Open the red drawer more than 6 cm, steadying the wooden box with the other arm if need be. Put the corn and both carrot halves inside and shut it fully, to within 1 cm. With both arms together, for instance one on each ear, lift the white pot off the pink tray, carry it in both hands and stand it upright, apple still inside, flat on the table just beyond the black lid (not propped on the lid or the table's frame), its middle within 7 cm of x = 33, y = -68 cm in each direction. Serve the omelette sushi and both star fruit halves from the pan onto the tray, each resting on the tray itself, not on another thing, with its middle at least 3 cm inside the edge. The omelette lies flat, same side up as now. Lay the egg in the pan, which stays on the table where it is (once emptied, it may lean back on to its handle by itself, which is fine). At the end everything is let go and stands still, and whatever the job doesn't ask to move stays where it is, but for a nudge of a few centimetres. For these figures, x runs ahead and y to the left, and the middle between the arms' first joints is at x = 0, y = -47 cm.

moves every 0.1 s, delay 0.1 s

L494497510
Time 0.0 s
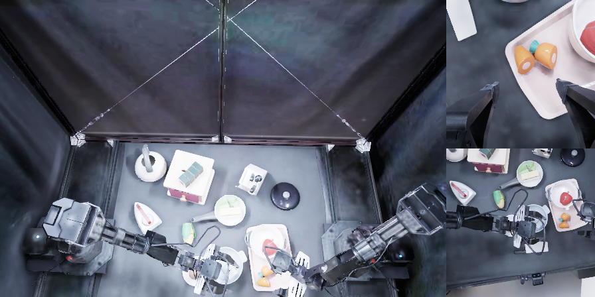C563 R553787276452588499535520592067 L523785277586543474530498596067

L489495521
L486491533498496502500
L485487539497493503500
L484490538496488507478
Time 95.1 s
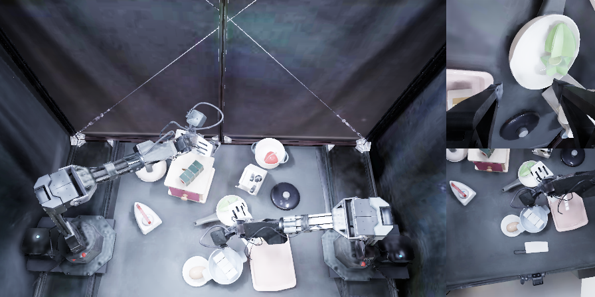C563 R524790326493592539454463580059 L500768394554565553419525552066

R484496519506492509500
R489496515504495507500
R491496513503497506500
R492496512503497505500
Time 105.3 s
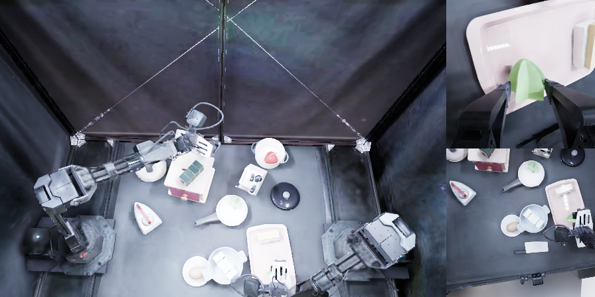C563 R552796280502591542500458591039 L500768394554565553419525552066

R505513501
R504512501
R504509501
R504507501
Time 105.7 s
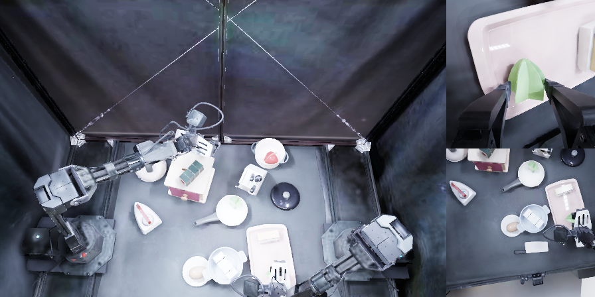C563 R552799280502591542500458591039 L500768394554565553419525552066

R505506501
R505505502
R505505502
R504505501
R503504500501499499519
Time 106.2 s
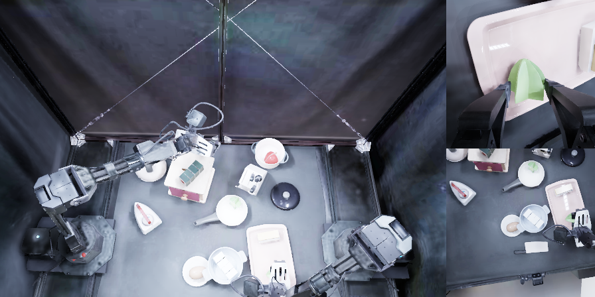C563 R553800280503591542499458591039 L500768394554565553419525552066

R502502501501499499519
R501501500501500500515
hold
hold
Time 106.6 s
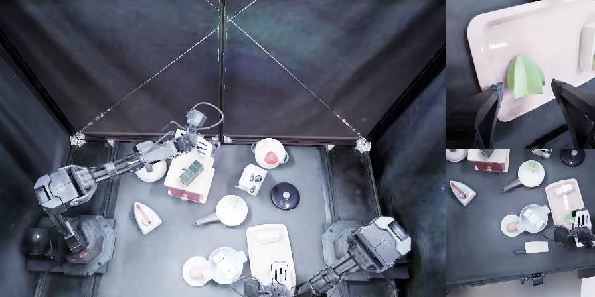C563 R553800280503590543498457590056 L500768394554565553419525552066

hold
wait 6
R500489495
R501479490
R497467487
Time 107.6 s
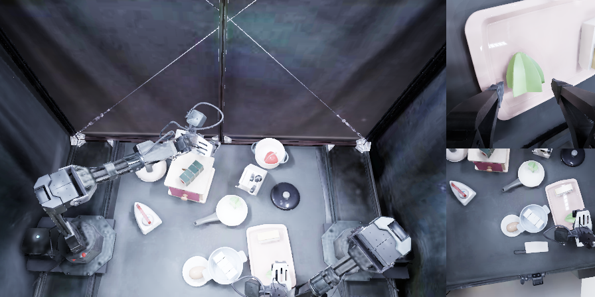C563 R555798279504589544498456590056 L500768394554565553419525552066

R493459486
R485466503499497500500
R479475518500494498500
R482485519500496499500
